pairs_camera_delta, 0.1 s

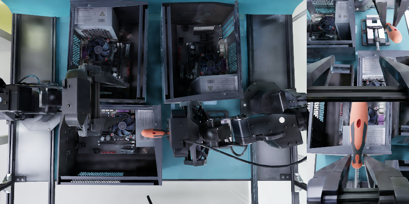R 50 86 524, -59 15 80, -5 -99 15, 19. L -76 -1 466, 81 2 58, 1 100 -6, 70. Camera 830, 2 -5 -100

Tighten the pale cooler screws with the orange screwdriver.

R: position x=-10 y=-28 z=-7 rotation rx=+1.4 ry=-4.3 rz=+1.3 grip=-19 | L: position x=+6 y=-1 z=-18 rotation rx=+0.0 ry=-3.2 rz=+0.3
